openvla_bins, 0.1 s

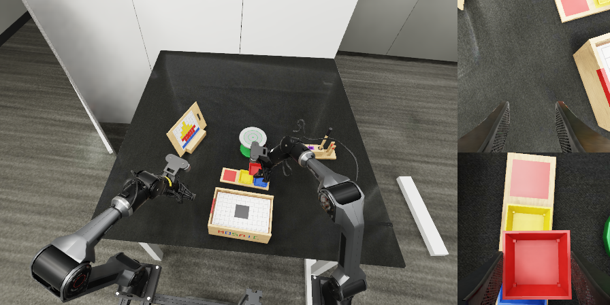R 113 67 1068, -46 41 79, 11 -86 51, 58. L -167 120 898, 20 16 97, 89 38 -25, 39. Camera 999, 2 -57 -82

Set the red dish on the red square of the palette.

110 123 125 131 124 125 42 128 128 128 128 128 128 95
